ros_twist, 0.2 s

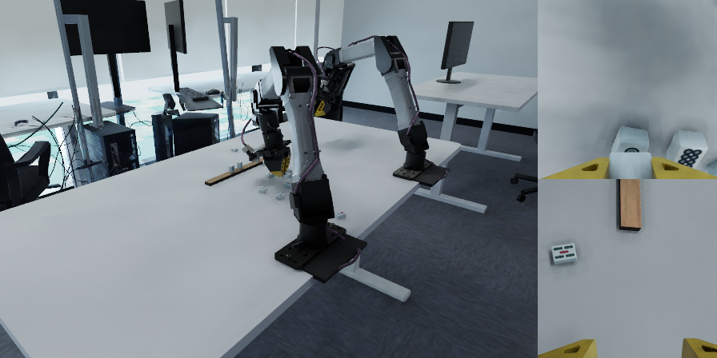R 422 -303 146, 20 62 -76, 96 2 27, 38. L 268 90 44, -23 -9 -97, 24 -97 4, 15. Camera -396 932 476, 60 -70 -39, -76 -65 0

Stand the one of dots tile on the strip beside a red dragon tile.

right_twist: {linear: {x: 0.000, y: 0.000, z: 0.000}, angular: {x: 0.00, y: 0.00, z: 0.00}}
right_gripper: {position: 0.039}
left_twist: {linear: {x: 0.038, y: -0.088, z: 0.034}, angular: {x: 0.08, y: -0.57, z: -0.39}}
left_gripper: {position: 0.009}
